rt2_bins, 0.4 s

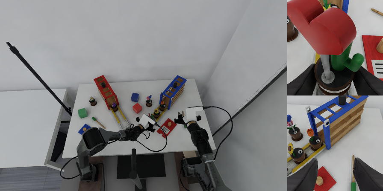R 253 -270 227, 82 7 -56, 9 -100 0, 45. L 289 -83 68, 63 -55 -55, -65 -76 2, 45. Camera -150 -37 1032, 56 -1 -83, -4 -100 -2

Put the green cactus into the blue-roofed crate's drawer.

0 128 128 128 128 128 128 127 131 128 123 131 128 129 136
